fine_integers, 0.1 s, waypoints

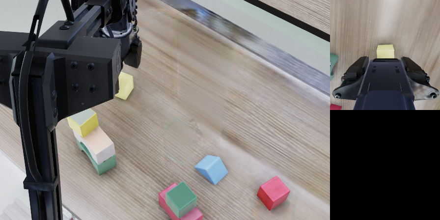R 314 209 51, 0 1 -100, 99 17 0, 50. Camera -4 -127 603, 45 36 -82, 62 -79 0
31362,20912,5117,-20163,-23937,-129,5002

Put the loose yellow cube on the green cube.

31347,21157,3853,-20128,-23905,57,5108
